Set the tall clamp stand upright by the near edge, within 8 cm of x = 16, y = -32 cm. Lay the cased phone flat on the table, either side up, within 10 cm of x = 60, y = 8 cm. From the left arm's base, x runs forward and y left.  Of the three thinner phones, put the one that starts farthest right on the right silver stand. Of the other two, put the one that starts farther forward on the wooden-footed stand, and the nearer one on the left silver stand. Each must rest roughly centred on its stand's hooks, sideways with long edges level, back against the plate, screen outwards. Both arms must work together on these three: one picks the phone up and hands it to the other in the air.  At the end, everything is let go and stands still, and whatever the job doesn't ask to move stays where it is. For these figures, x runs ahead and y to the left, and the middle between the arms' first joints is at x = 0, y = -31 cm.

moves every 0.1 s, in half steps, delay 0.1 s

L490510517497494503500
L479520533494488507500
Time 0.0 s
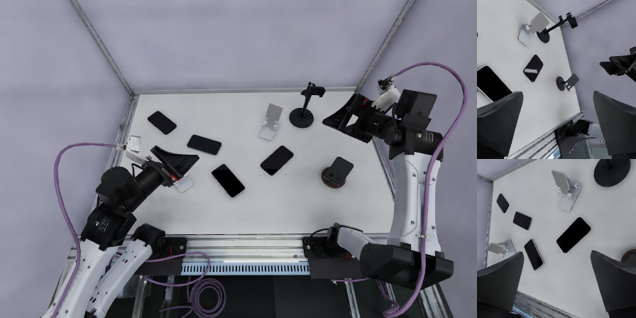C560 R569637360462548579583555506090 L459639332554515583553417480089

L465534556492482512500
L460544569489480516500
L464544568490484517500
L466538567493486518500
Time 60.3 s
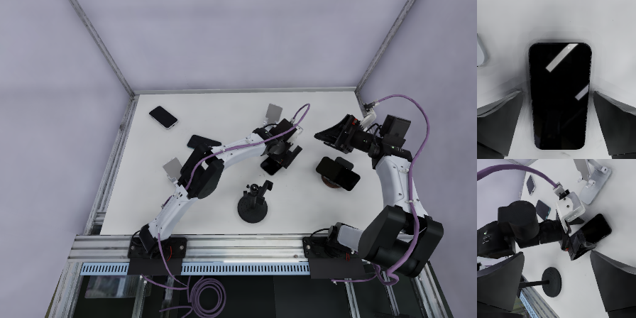C560 R566659364436530570561575523089 L539707375539584539570500429089

L503496501
hold
hold
hold
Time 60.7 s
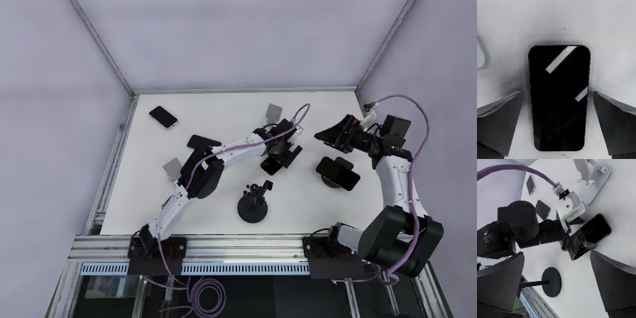C560 R566659364436531570561575523089 L539706376540583539570500428089

hold
R500500500500500500462 L500498500500500500460
R500500500500500500462 L500498500500500500460
R500500500500500500473 L500498500500500500460
L498498501500500500460
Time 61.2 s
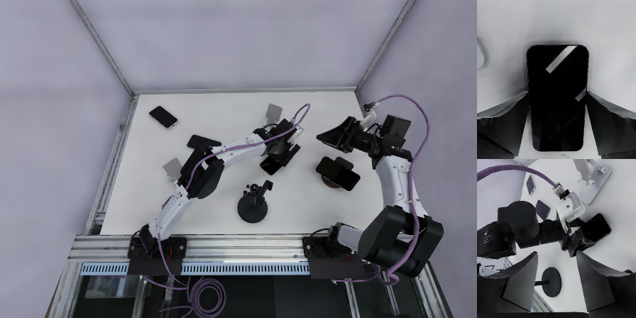C560 R566659364436531570561575523052 L539706375540583539570500428070

L500498500500500500460
L500498500500500500460
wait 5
L497478497
L493458494
L487430490
L484402487
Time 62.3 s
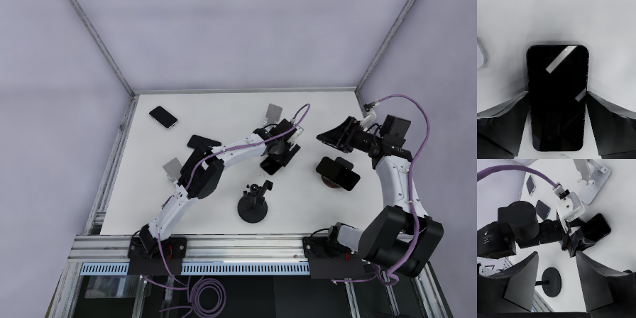C560 R566659364436531570561575523052 L539706375539583539570500428070

L483386486
L487358495503490492490
L492338506504480483490
L498354510507480482490
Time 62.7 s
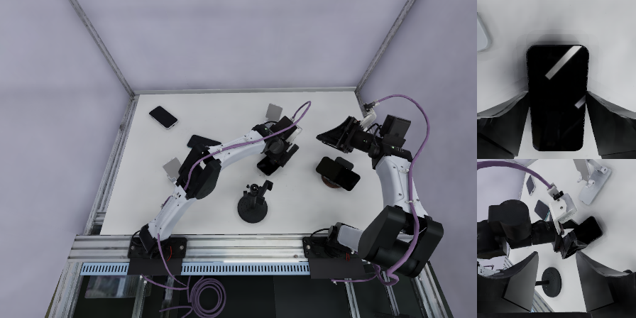C560 R566659364436531570561575523052 L535701372535587535570500429070

L497370512507480482490
L492390517505472481490
L486398523499460478490
L489400531500450474490
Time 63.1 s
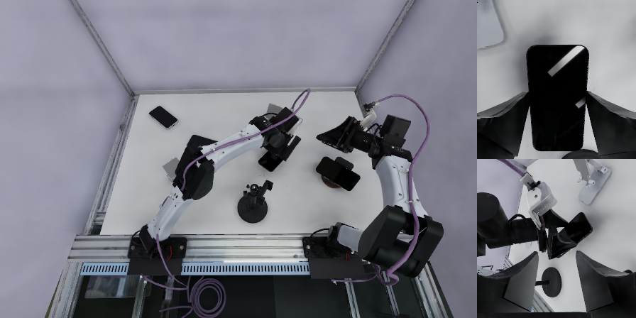C560 R566659364436531570561575523052 L535691372535586537577496436070

L491398534500444470490
L489404540502440469490
L484410544501440467490
L486408548503438466490
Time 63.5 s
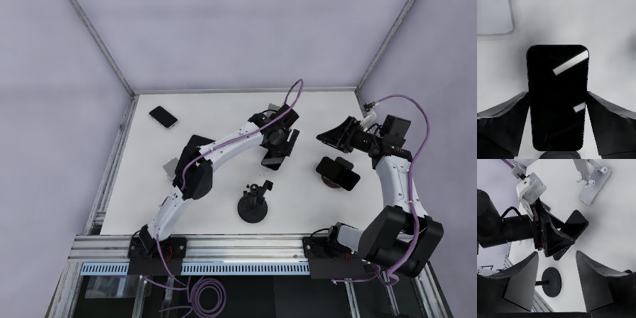C560 R566659364436531570561575523052 L535688373533586540588488453070

L488404549504438463490
L488406549506438463490
L490406548507438460490
L491408550509440459490
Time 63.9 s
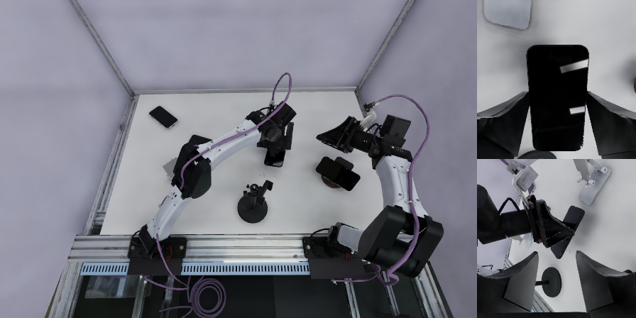C560 R566659364436531570561575523052 L533686376529585545595479477070

L489414550509440459490
L490422552509440459490
L490428552507438460490
R484508509 L490430552509438459490
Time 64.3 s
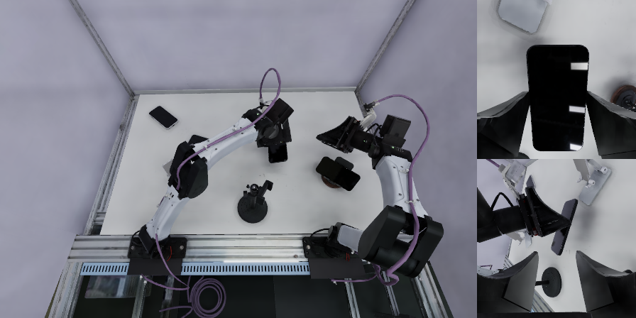C560 R566659364436531570561575523052 L532683380527582551594467505070

R469518520 L490428552510440457490
R450528535 L489428550510442458490
R437530547 L490424552511446460490
R445526554506502498500 L492418551515452463490
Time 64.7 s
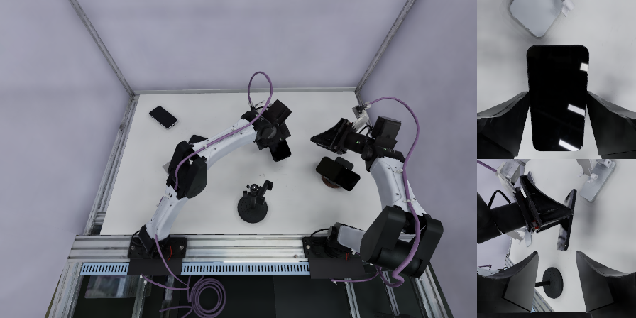C560 R560663365435532568561576522052 L532684382523581554587458525070

R448528562506506498500 L491420550515456465490
R454526561508508499500 L489422544514460468490
R455522557508506499500 L488424542515464470490
R463518551509506501500 L489424540516468471490
